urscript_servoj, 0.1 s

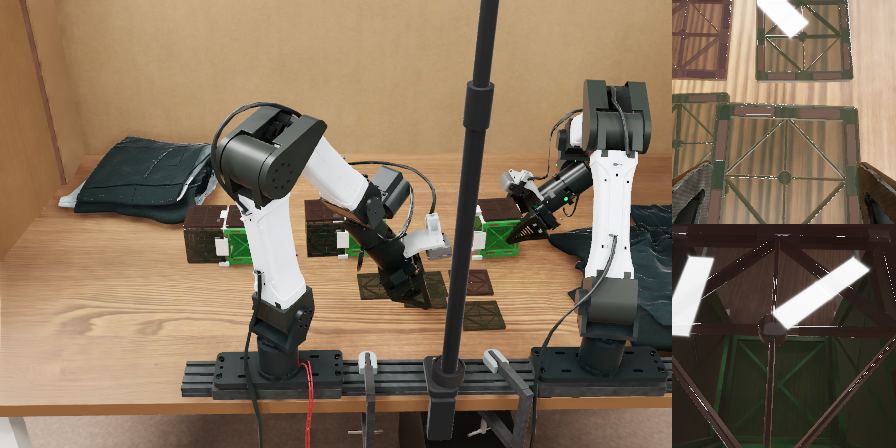R joints -8 131 88 -62 -48 -111, 379 -183 43, -6 75 -66, 100 9 1, 78. L joints -41 82 32 -14 27 42, 170 9 54, 1 -60 -80, -100 -3 1, 74. Camera -862 171 862, 84 -1 -54, -1 -100 0
servoj([-0.1355, 2.2798, 1.5346, -1.0876, -0.8335, -1.9308]) # right
rq_move(40) # right
servoj([-0.7089, 1.4327, 0.5613, -0.2520, 0.4660, 0.7332]) # left
rq_move(49) # left

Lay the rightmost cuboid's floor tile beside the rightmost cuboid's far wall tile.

rq_move(65) # right
servoj([-0.7389, 1.4280, 0.4986, -0.1397, 0.4876, 0.6957]) # left
rq_move(66) # left
